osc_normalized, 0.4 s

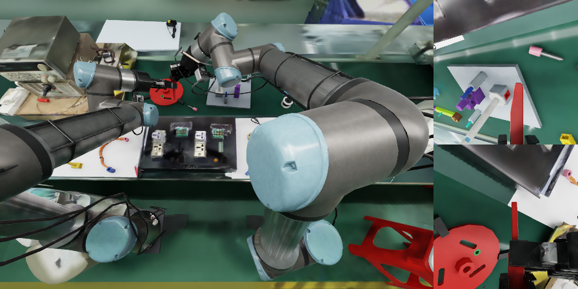R 599 184 217, 7 68 -73, -49 66 57, 15. L 576 195 198, 43 -66 -62, 44 75 -49, 18. Camera 76 1 753, 38 0 -93, 1 -100 0

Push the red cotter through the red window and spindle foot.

[0.004, -0.001, 0.001, 0.000, 0.000, 0.000, 1.00, 0.000, 0.000, 0.000, 0.000, 0.000, 0.000, 0.93]
